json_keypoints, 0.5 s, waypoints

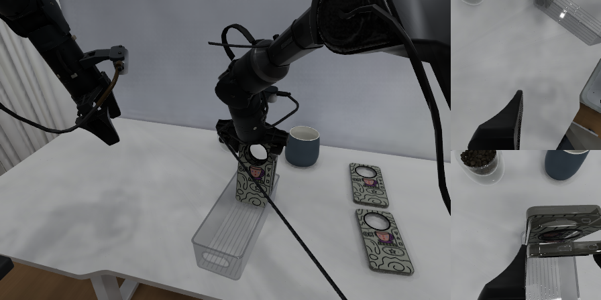R 419 -9 148, 48 -8 -87, -16 -99 1, 80. L 308 250 234, 18 -31 -93, -88 -48 -1, 97. Camera -158 -91 516, 82 21 -54, 25 -97 0
{"right": {"points": [361.1, 0.7, 252.9, 426.9, 40.0, 148.0, 411.4, -58.6, 148.7]}, "left": {"points": [286.5, 287.7, 346.0, 256.4, 221.7, 233.9, 359.4, 278.2, 234.5]}}

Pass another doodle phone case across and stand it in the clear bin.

{"right": {"points": [367.1, -1.3, 247.3, 433.3, 32.4, 143.2, 418.4, -54.7, 143.1]}, "left": {"points": [286.4, 287.6, 346.0, 255.9, 221.4, 233.8, 359.7, 278.3, 234.4]}}
